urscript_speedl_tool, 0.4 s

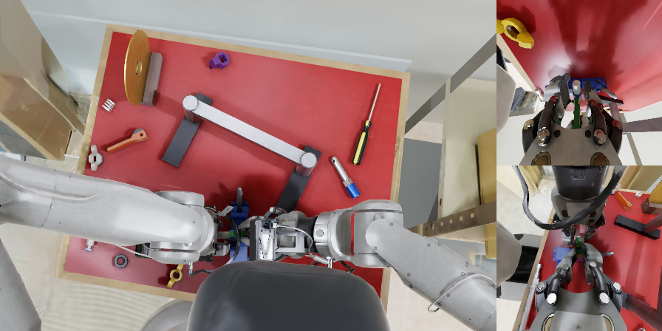R -6 1158 73, -87 50 3, 2 -3 100, 11. L -60 1210 76, 18 98 1, 3 -2 100, 23. Camera 1255, 0 99 17, 100 0 0

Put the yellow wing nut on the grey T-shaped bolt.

speedl(in_tool([-0.001, 0.000, 0.000, 0.00, 0.00, 0.00]), a=5) # right
rq_move(255) # right
speedl(in_tool([0.048, -0.007, -0.032, 0.00, 0.00, 0.03]), a=5) # left
rq_move(124) # left
